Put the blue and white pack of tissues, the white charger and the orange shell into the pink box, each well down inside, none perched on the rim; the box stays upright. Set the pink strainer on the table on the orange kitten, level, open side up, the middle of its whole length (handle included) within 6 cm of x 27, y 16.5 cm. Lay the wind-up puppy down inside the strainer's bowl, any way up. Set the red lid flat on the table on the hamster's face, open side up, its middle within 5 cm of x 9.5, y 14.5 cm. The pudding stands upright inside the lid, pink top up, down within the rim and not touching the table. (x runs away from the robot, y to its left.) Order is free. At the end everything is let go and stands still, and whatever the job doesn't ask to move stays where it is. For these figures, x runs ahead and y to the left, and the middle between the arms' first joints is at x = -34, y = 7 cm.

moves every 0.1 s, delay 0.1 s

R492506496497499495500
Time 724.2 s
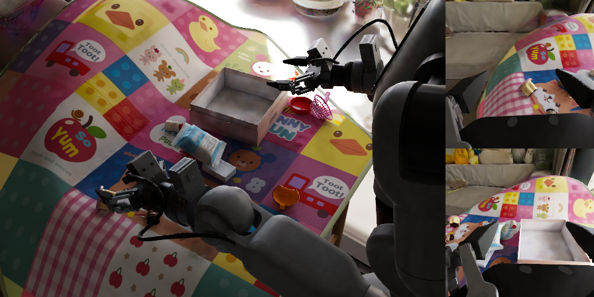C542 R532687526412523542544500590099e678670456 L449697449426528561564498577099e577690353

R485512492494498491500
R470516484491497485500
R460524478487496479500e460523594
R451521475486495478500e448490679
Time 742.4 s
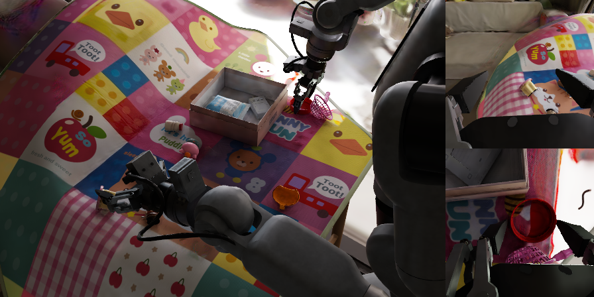C542 R558741562485599509555500584070e643614550 L449697449426528561564498577099e577690353

R500500502500500501460
R500500501500500500460
R501500502500500500460
R500490501
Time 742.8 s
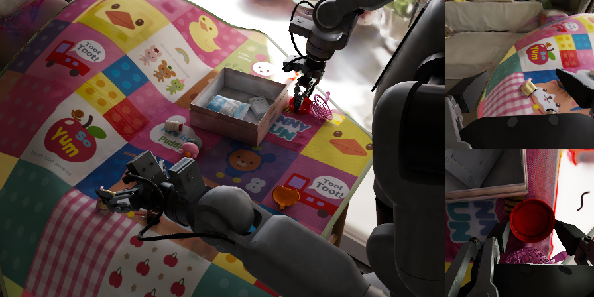C542 R558740562485598509554500584064e643614550 L449697449426528561564498577099e577690353

R500480501
R498461501
R496448500
R496456501
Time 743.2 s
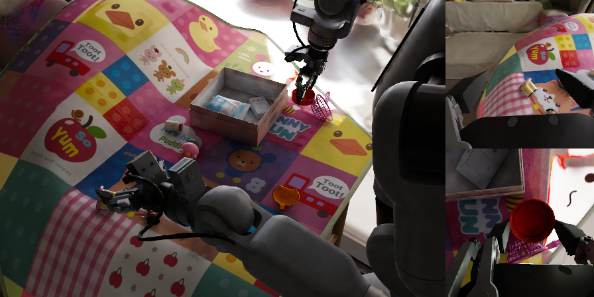C542 R558730562485599509555501584064e647610549 L449697449426528561564498577099e577690353

R499470501
R503487500
R501496500
R501500498
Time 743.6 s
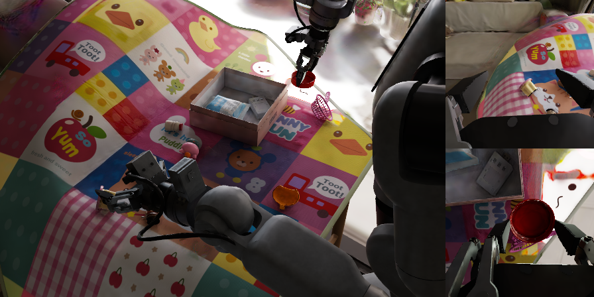C542 R558719563485598509555500584064e647600549 L449697449426528561564498577099e577690353

hold
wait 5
R494500491500498500490
R487500481500496500490
R476499464500493500490
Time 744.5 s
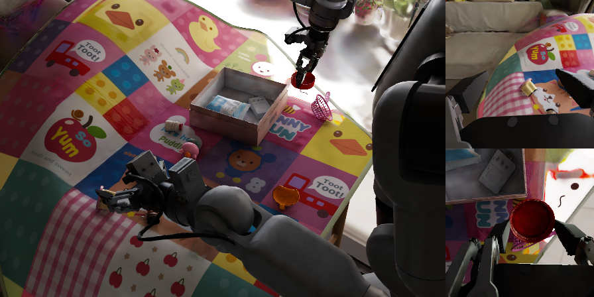C542 R556719559485598509552500585064e644599550 L449697449426528561564498577099e577690353

R469498453500491500490
R463497446500489500490e455490506
R463498446500488500490e450489505
R465498446501488500490
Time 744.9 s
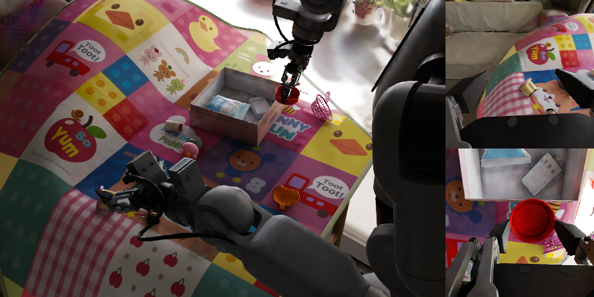C542 R541718539484598507540500592064e628597552 L449697449426528561564498577099e577690353

R466498447500489500490
R464498444499488500490
R462497446500489501490
R463498447500489501490
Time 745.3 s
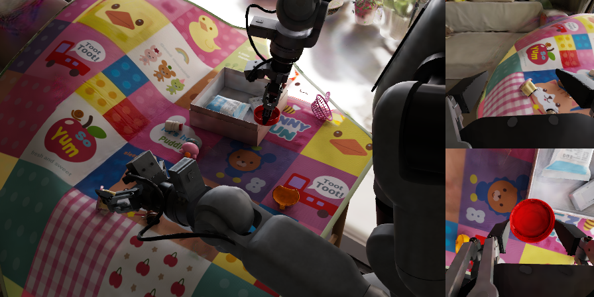C542 R527717516483598504524500597064e606595551 L449697449426528561564498577099e577690353

R463498448500489500490
R462498448501489500490e442496479
R461497448501489501490e444496475
R461497449500490501490
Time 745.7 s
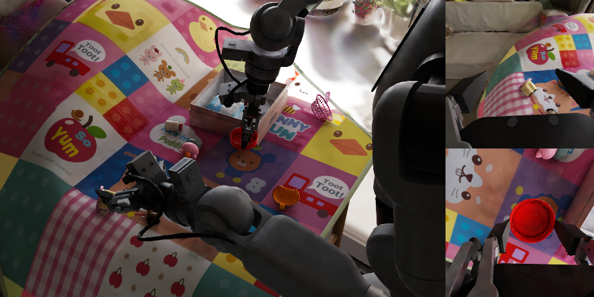C542 R514717496483599502510500600064e586595544 L449697449426528561564498577099e577690353

R461497450500490501490
R462499449500489501490
R462500448500489501490
R470515462500493500490e464511468
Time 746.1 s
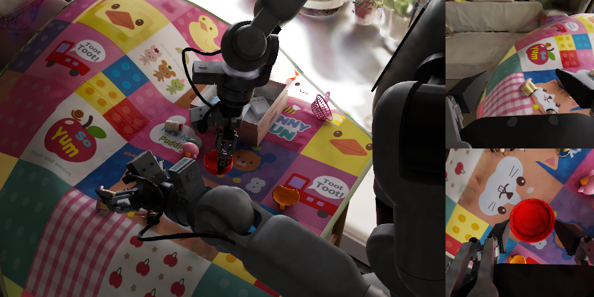C542 R497716472482598499491500600064e566598531 L449697449426528561564498577099e577690353

R479530475500496500490e473519474
R491542493
R497547499
R500539502
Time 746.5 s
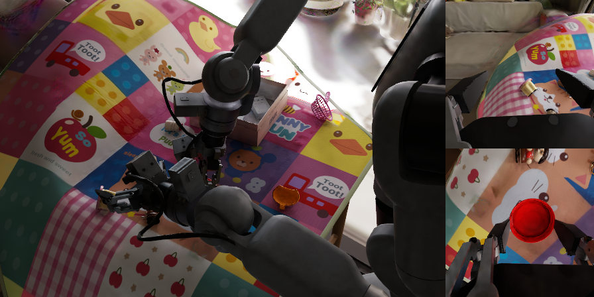C542 R492728466482598498487500599064e557604523 L449697449426528561564498577099e577690353

R500530501
R498519500
R499515501
R498508500500501501518
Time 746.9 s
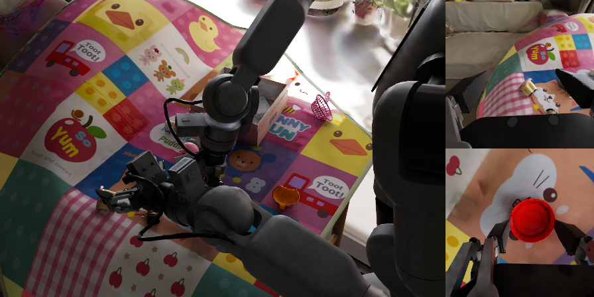C542 R492739466483598498487500599064e556611521 L449697449426528561564498577099e577690353

R499504500500501500518
R499501500500500500515
R499501500500500500506
hold
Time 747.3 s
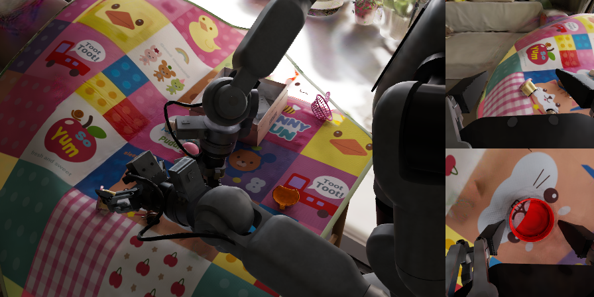C542 R492740466482598498488500599081e555612521 L449697449426528561564498577099e577690353

hold
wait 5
R501490500
R501480500
R505476501500496501500
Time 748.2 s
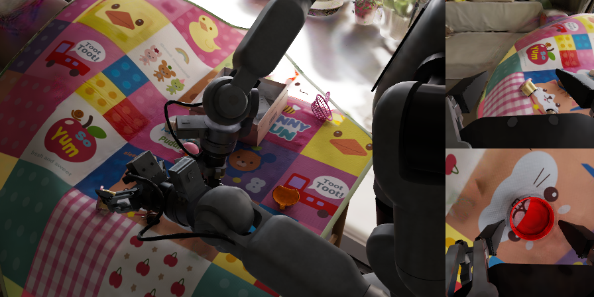C542 R492737466483599498488500599081e556610522 L449697449426528561564498577099e577690353

R510478501500492501500
R524484502499483500500
R533488504500476500500
R542492507501473499500e513468512
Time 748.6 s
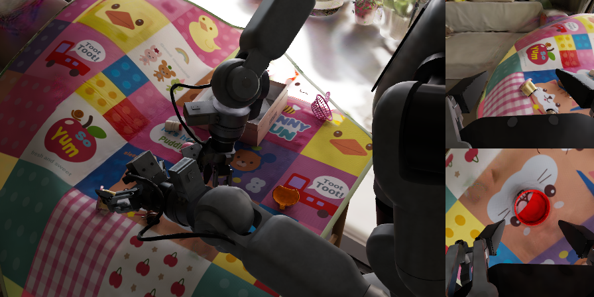C542 R498731467482598495470500595081e560603526 L449697449426528561564498577099e577690353

R545492505500471499500e511463508
R546492508500471499500
R546493509500472499500
R546492506500472499500e507463498
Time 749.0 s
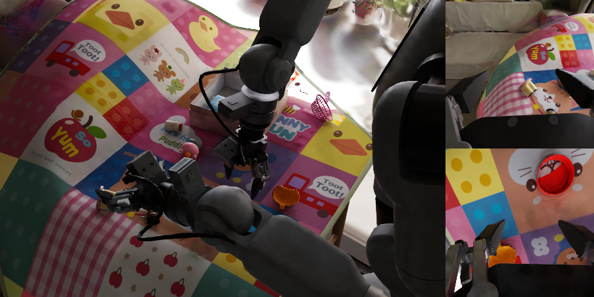C542 R515728469486598488432500574081e565591530 L449697449426528561564498577099e577690353

R546492506500471499500e504461493
R544492508501472500500
R542493508501475499500
R531495504500482499500
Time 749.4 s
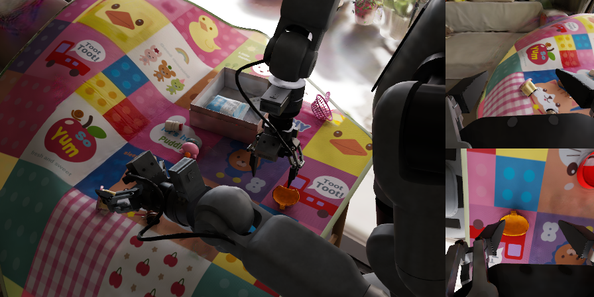C542 R534724471493598483406500535081e568578529 L449697449426528561564498577099e577690353

R520496503500488500500
R510498501500494500500
R504499500
hold
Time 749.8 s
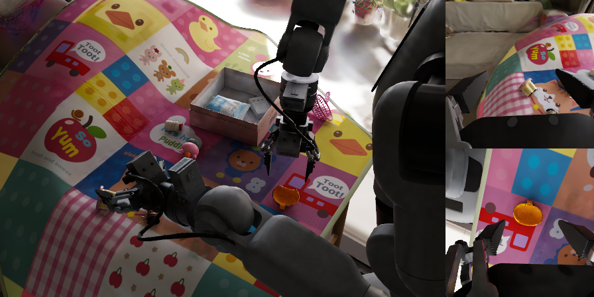C542 R539724472495598483403500525081e569575529 L449697449426528561564498577099e577690353

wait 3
R501505500500505500500
R502511500500510500500
R503517499500512499500
R501519498499512499500
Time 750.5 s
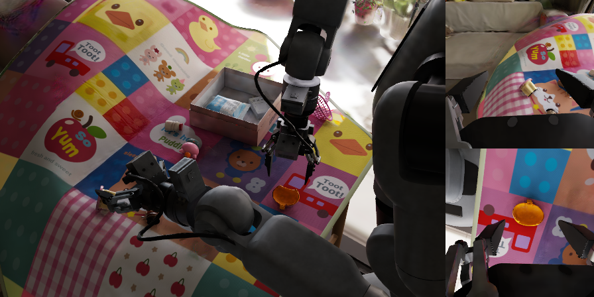C542 R540727472494599484407500536081e569579530 L449697449426528561564498577099e577690353

R498525498499507500500
R497531497
R497526496
R498519498
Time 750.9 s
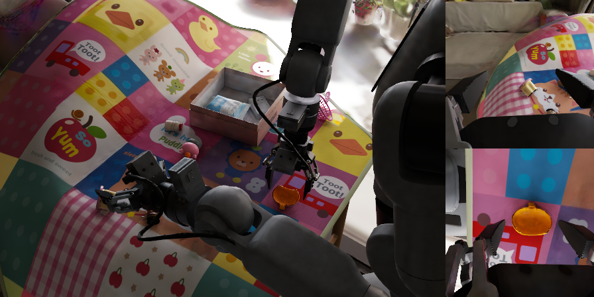C542 R540738471493598483409501542081e566588531 L449697449426528561564498577099e577690353

R497510500501501501460
R499504501501501500460
R500501501500500500460
R500501501500500500460
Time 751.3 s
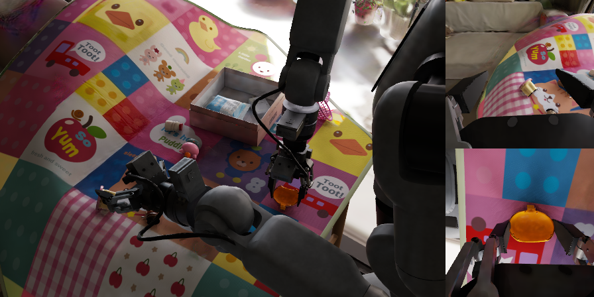C542 R539740471492598484409500542062e565591530 L449697449426528561564498577099e577690353

R500501501500501500460
R500501501500501500460
R500494501
R500487501
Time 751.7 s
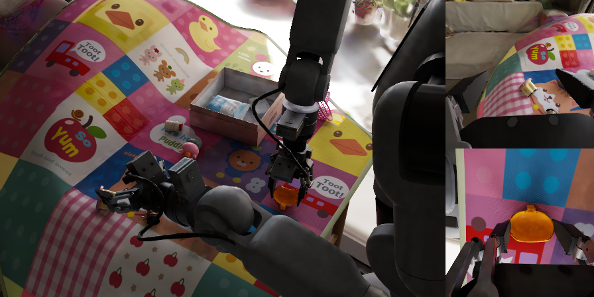C542 R539739471492598484409500542061e566589530 L449697449426528561564498577099e577690353

R499475500
R499467499
R498472499
R499480499
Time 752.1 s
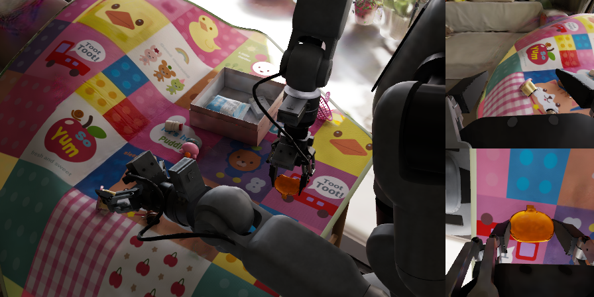C542 R539729471492598484409500542061e568583531 L449697449426528561564498577099e577690353

R500490499
R499496499e498494496
R500500500e497496496
hold
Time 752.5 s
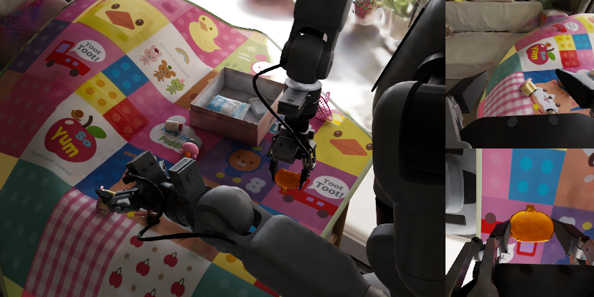C542 R539726471492598484409500542061e569579531 L449697449426528561564498577099e577690353

hold
hold
hold
R496497511501499501490
R493495523502497501490
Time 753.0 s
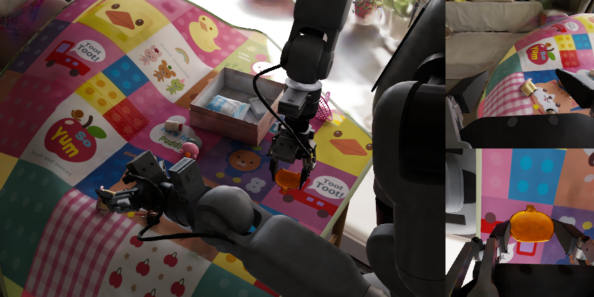C542 R539726471492598484409500542061e570578530 L449697449426528561564498577099e577690353

R486492543504496502490
R481490557505495504490
R479488566506495504490
R480488568506495504490
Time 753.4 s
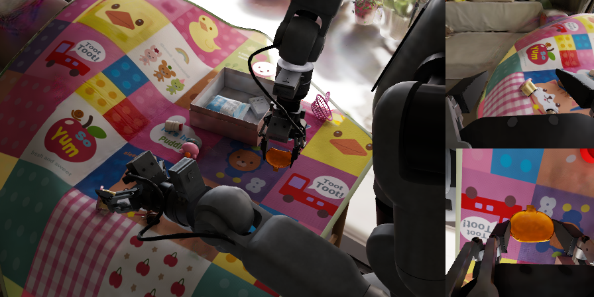C542 R534723488490599488406495534061e575571531 L449697449426528561564498577099e577690353

R478487568506494504490e522489509
R479488568506495504490e521494511
R477487567505495505490
R479487567505495504490
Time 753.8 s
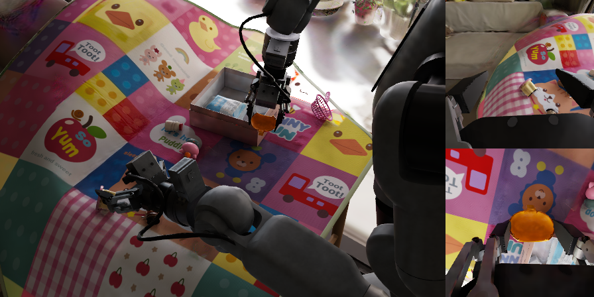C542 R525717517485599494403486522061e583566534 L449697449426528561564498577099e577690353

R479487569506495504490
R479487569506494504490
R479487569506495504490e512507510
R479487570506495504490e512511512
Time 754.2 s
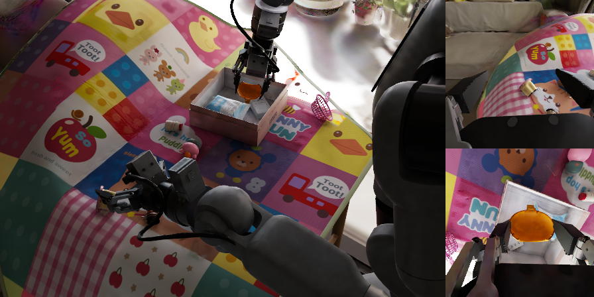C542 R517712544480598500403480511061e586567536 L449697449426528561564498577099e577690353

R479490565506495505490
R479492564506494505490
R487513546504497503490
R494533531
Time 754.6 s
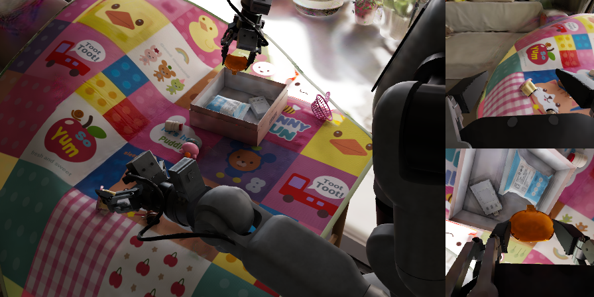C542 R509710568473596506404473502061e587573539 L449697449426528561564498577099e577690353

R500547510
R499547503e491540507
R499538500e495533506
R499528501
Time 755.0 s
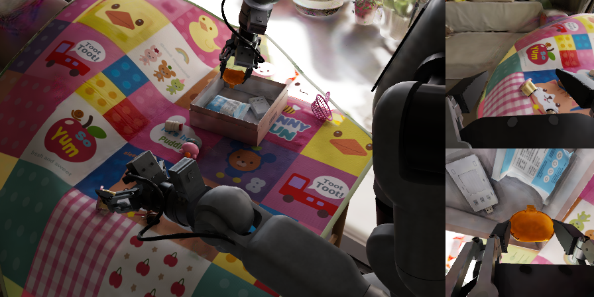C542 R510727570475597506403474501061e583585541 L449697449426528561564498577099e577690353

R498518503
R498515502
R499513501
R499512501
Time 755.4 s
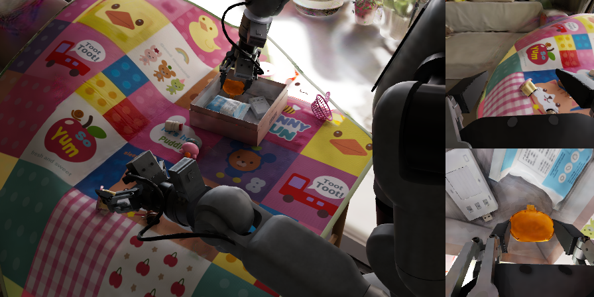C542 R510735570474596506403474502061e581592542 L449697449426528561564498577099e577690353

R499507501500499500514
R499503500500499500512
R499501501501500500509
hold
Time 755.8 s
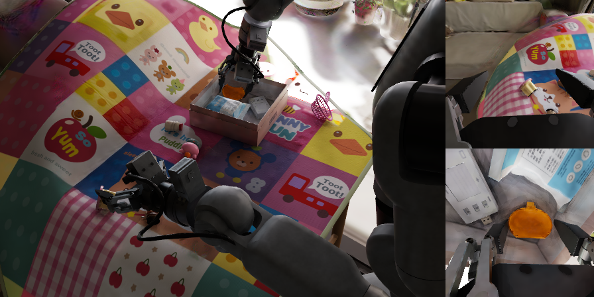C542 R509737570474596506403474501071e580593541 L449697449426528561564498577099e577690353

hold
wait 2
R500490499
R500478499
R499456502
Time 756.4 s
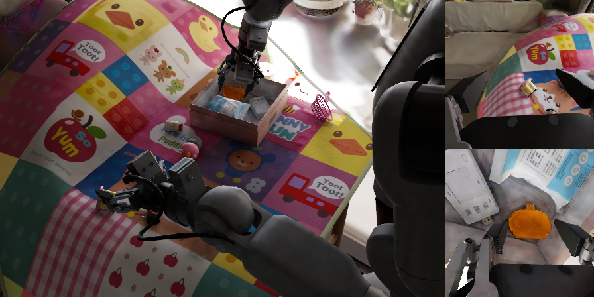C542 R509733569475597506403474501071e582589541 L449697449426528561564498577099e577690353

R501443503
R505446501499501501500e531465506
R512456499e535473507
R534481497496503503493
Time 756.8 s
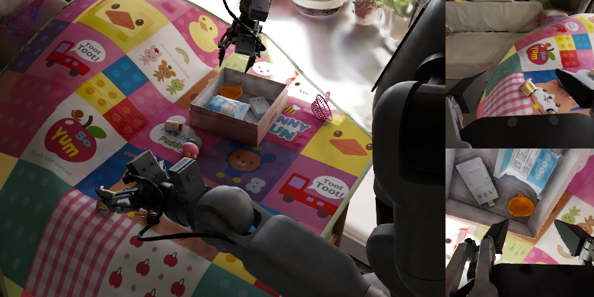C542 R513713571475597506403475502071e593578543 L449697449426528561564498577099e577690353

R548499496494504504493
R567514496493506502487
R566513494493506503491
R565512494493506504487e569511509
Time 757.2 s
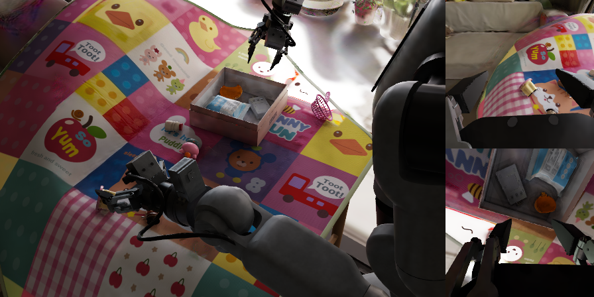C542 R531714570469595501405470510060e611576547 L449697449426528561564498577099e577690353

R565513495492505504491e572516505
R563512494492506504488
R562511496493506504491
R560511495493506504488
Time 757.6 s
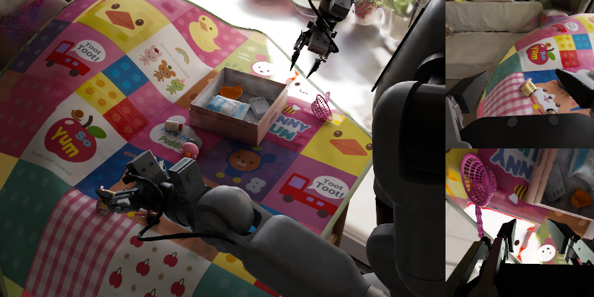C542 R561719568463593493409465521045e642582547 L449697449426528561564498577099e577690353

R558512497493506503492e572531481
R541508497495504502493e542515487
R524505499497504503500
R512500503
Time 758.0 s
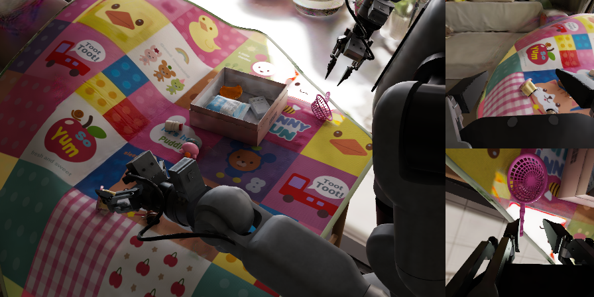C542 R577723566459590489411464529036e660588543 L449697449426528561564498577099e577690353

R511503502
R505502499
R502500500
R502499501
